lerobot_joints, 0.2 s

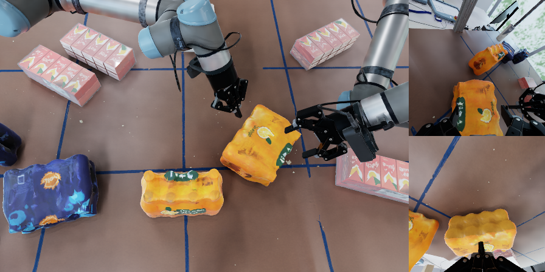R joints 24 -35 77 -61 90 -145, 485 146 145, 38 40 -83, -67 74 5, 0. L joints -59 -122 -62 -176 -146 -56, 600 274 180, 3 -69 -72, -56 -61 56, 88. Camera 852 -4 791, -42 7 -90, 6 100 5
{"right_j1.pos": 23.7, "right_j2.pos": -35.0, "right_j3.pos": 76.9, "right_j4.pos": -60.7, "right_j5.pos": 90.1, "right_j6.pos": -144.8, "right_grip.pos": 0, "left_j1.pos": -58.8, "left_j2.pos": -121.7, "left_j3.pos": -62.4, "left_j4.pos": -175.7, "left_j5.pos": -145.6, "left_j6.pos": -55.6, "left_grip.pos": 100}

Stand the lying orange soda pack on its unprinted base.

{"right_j1.pos": 23.2, "right_j2.pos": -35.4, "right_j3.pos": 75.8, "right_j4.pos": -58.8, "right_j5.pos": 89.6, "right_j6.pos": -150.2, "right_grip.pos": 0, "left_j1.pos": -59.7, "left_j2.pos": -125.2, "left_j3.pos": -55.9, "left_j4.pos": -182.2, "left_j5.pos": -147.1, "left_j6.pos": -59.4, "left_grip.pos": 100}
